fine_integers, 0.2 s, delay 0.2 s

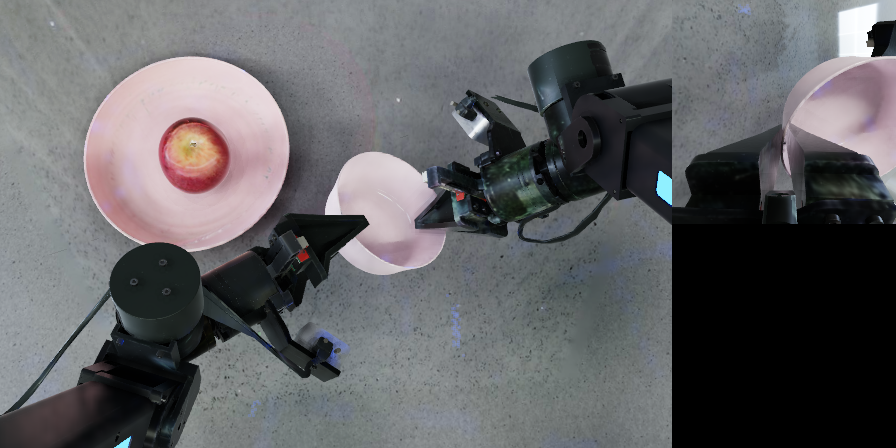R 373 -91 95, -6 67 -74, 12 74 66, 3. L 358 -8 142, 43 -85 -30, 10 -28 95, 56. Camera 240 12 719, 22 -2 -98, -10 -100 0
37256,-9093,9533,-1324,-28389,-10928,318,35840,-769,14232,18463,3969,3472,5569

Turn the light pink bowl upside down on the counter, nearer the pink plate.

37251,-9054,9554,-1326,-28376,-10971,1966,35918,-839,14218,18455,4049,3511,1496
